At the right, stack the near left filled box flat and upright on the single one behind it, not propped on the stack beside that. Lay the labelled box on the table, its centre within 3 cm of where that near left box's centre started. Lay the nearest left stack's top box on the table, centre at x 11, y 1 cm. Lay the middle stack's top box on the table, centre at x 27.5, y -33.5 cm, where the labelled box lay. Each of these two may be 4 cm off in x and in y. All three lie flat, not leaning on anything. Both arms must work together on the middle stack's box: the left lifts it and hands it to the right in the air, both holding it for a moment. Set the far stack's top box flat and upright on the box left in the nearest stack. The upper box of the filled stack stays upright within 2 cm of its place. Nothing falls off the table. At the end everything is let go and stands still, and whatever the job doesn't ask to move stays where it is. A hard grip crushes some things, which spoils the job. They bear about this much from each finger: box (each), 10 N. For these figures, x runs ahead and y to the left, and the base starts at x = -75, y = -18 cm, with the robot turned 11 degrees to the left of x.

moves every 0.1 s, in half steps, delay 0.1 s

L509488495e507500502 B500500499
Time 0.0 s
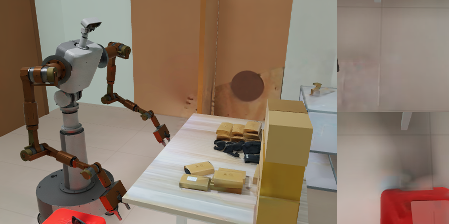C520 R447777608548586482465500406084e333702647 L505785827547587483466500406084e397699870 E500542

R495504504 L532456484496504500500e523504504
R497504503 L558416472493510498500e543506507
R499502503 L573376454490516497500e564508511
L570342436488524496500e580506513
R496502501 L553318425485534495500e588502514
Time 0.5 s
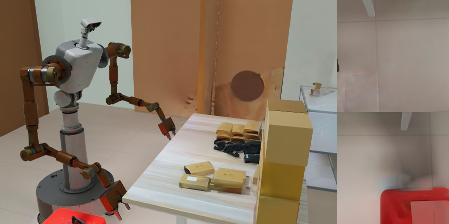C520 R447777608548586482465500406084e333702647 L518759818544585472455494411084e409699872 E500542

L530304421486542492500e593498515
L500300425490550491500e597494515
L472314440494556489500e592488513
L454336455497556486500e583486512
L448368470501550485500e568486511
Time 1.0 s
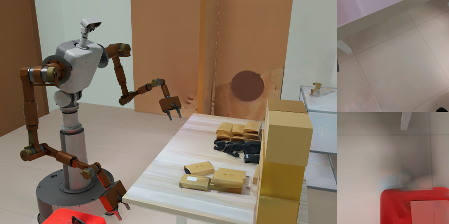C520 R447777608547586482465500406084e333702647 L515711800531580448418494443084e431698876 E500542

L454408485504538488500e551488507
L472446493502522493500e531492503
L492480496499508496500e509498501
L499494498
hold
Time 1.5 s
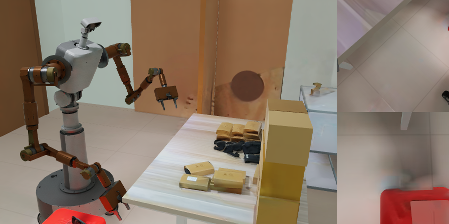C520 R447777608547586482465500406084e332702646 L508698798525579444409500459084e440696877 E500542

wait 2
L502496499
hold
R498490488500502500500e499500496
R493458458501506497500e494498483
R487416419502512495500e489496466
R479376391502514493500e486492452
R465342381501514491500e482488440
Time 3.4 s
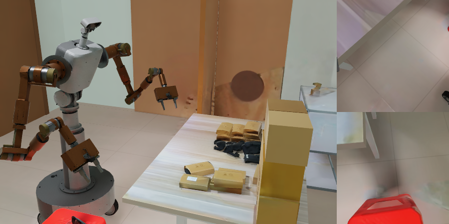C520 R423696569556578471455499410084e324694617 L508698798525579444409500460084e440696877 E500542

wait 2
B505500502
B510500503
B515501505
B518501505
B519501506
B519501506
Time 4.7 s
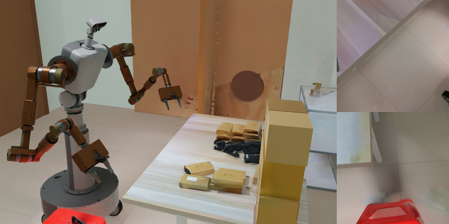C520 R436696567557578473457499410084e336694614 L516698798526579445409500458084e447696876 E500542

B518501507
B518501507
B519501507
B519502506
B519502506
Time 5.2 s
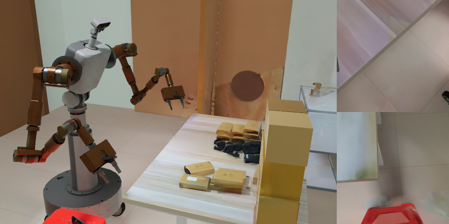C520 R445696567557578474459499409084e344694612 L521698799527579445410500456084e451696876 E500542

B519502506
B519502506
B519502507
B519502507
B519501507
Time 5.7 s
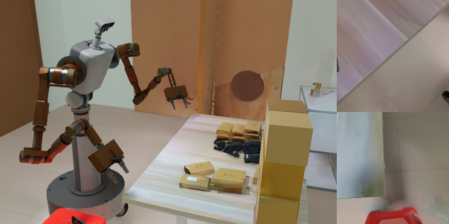C520 R454696567557578474460499408084e352694610 L527698800528579446411500455084e455696876 E500542

B519501507
B519501506
B519502506
B519502506
B519502506
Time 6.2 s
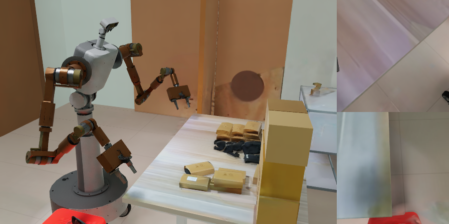C520 R463696567558578475462499408084e361694608 L532698801529579446411500453084e459696876 E500542

B519502507
B519502507
B519501507
B519501506
B519501506
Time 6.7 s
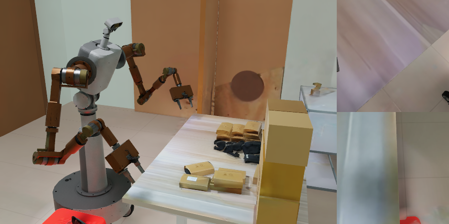C520 R472696567558578476463499407084e369694607 L537698802530579447412500452084e463696876 E500542

B519502506
B519502506
B519502507
B519502507
B519501507
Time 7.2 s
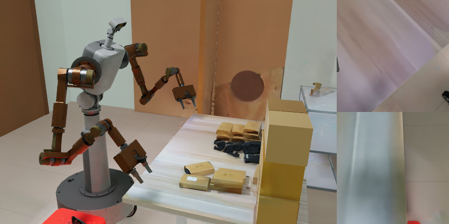C520 R481696567559578477464499407084e377694606 L543698804530579447413500451084e467696876 E500542

B519501507
B519501506
B519502506
B519502506
B514502505
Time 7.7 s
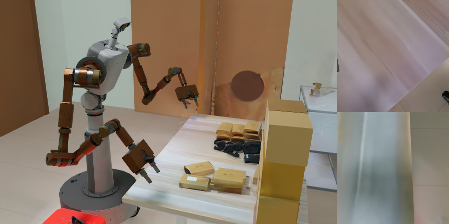C520 R490696568559578478466499406084e385694604 L548698805531579447414500449084e471696876 E500542

B509501503
hold
hold
hold
hold
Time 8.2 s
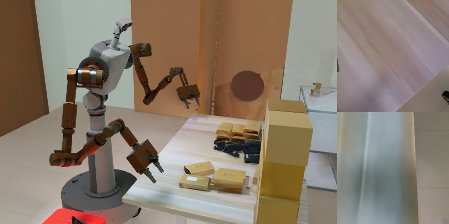C520 R493696568559578478466499406084e391694604 L550698805531579448414500449084e473696876 E500542

R513504509502496501500e512502497
R547520534507488502500e537506501
R593538568513480501500e572512507
R632544602515472503500e602514514
R656546633514464505500e629510516
R667540653510458506500e644500519
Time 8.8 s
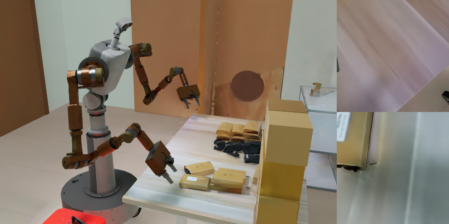C520 R518707589558581500487509401084e409695606 L550698805531579448414500449084e473696876 E500542

R666528659504456507500e653486519
R657514655498456507500e653474519
R637510640491460506500e642462517
R616500616487466505500e629456516
R593494587485472506500e609454515
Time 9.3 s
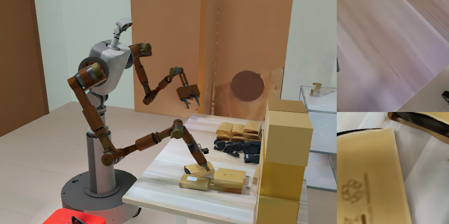C520 R557713628548586517525506403084e445690611 L550698806531579448414500449084e473696876 E500542

R567492558486480503500e583460511
R540494532490488502500e547476505
R517496512496496501500e521488503
R502498501
hold
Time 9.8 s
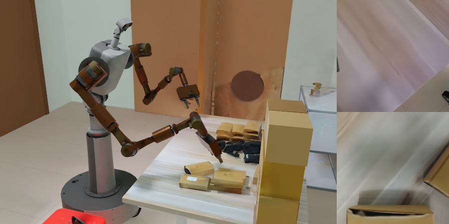C520 R568711638545588516535500406084e460683613 L549698806532579448414500448084e472696877 E500542

hold
hold
hold
R500500500500500500460
R500500500500500500460
R500500500500500500476
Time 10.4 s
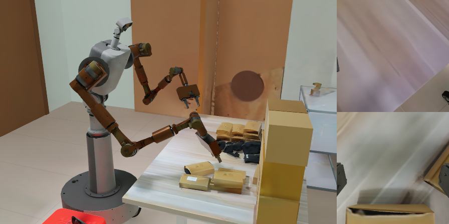C520 R568711638545588516534500406048e460683613 L549698806532579448414500448084e472696877 E500542

R500500500500500500492
hold
hold
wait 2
R498510499
R493522497
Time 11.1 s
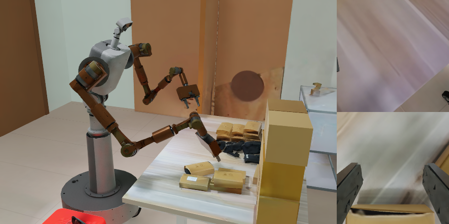C520 R568712638545588516534500406041e459684613 L549698806532579448414500448084e472696877 E500542

R492528500
R492526500
R496526499
R498528500
R498528500e490510517
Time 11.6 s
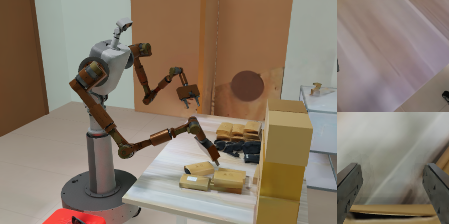C520 R566718637545588516534500406040e456686613 L549698806532579448414500448084e472696877 E500542

R500518500e494508518
R494510499
R486506495
R481504488500506500500
R479502482500514500500
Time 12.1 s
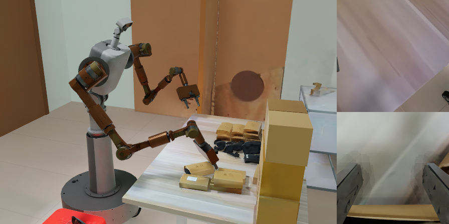C520 R565722637545588516533500406040e453688615 L549698806532579448414500448084e472696877 E500542

R485502487500512500500
R485502487500512500500
R481502482500516500500
R487500487500512500500
R485500489500510502500e486510511
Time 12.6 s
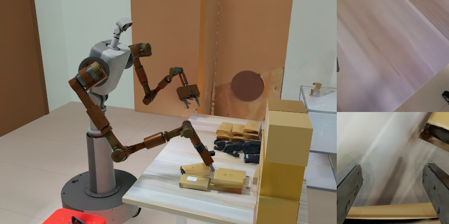C520 R560722632547588509520499402040e448690615 L549698806532579448414500449084e472696877 E500542

R478502485500514502500e480512513
R476502485500516500500
R476500485500514500500
R481502488500512500500
R479502490500512500500
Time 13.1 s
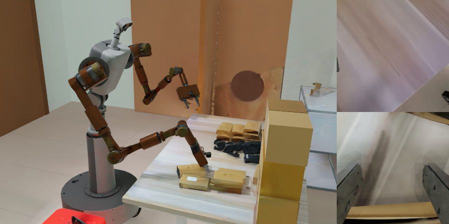C520 R554722628548588503507500400040e443693616 L549698806532579448414500449084e472696877 E500542

R475500489500512500500
R473500490500514500500
R475502489500514500500
R480502492500510500500
R478500493500510500500
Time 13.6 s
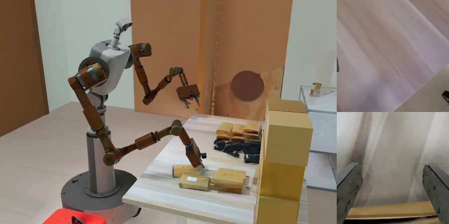C520 R548722625548587498495500400040e438695617 L549698806532579448414500449084e472696877 E500542

R474500494500512500500
R473502492500512500500
R474502494500512500500
R480500494500508500500
R479500497500508502500
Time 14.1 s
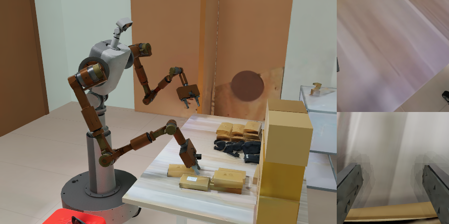C520 R542722623548587493485500401040e432697619 L549698806532579448414500449084e472696877 E500542

R475500498500510500500
R471502499500510500500
R470502497500510500500
R481500498500508500500
R480500501500506500500
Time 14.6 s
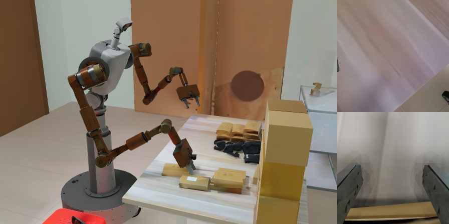C520 R535722622547588489476500403040e427699620 L549698806532579448414500449084e472696877 E500542

R474500502500508500500
R471502501500510502500
R471502501500508500500
R482500500
R480500503500506500500
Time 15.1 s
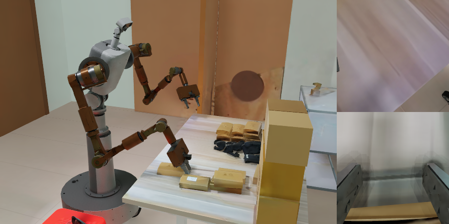C520 R529722623546587485470500405040e423700622 L549698806532579448414500449084e472696877 E500542

R474500504500508502500
R472502504500506502500
R472502504500506500500
R482500502
R482500504500504500500
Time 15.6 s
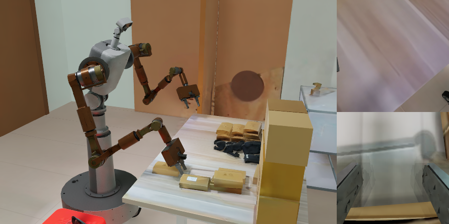C520 R523722623545588483464500407040e418701624 L549698806532579448414500449084e472696877 E500542

R475502506500506500500
R471502507
R473500508500504500500
R483500506
R483502506500502500500
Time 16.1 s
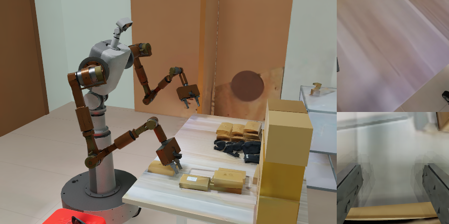C520 R517722625545588481461500408040e413702626 L549698806532579448414500449084e472696877 E500542

R477500507500504500500
R474500510
R474500510500502500500
R483502506
R483502506
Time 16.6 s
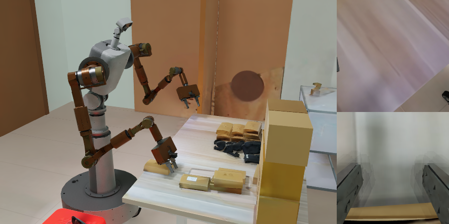C520 R511722627544587480458500409040e408702628 L549698806532579448414500449084e472696877 E500542

R476500510
R474500512500502500500
R476500510
R479502509e486500493
R496494501e507498488
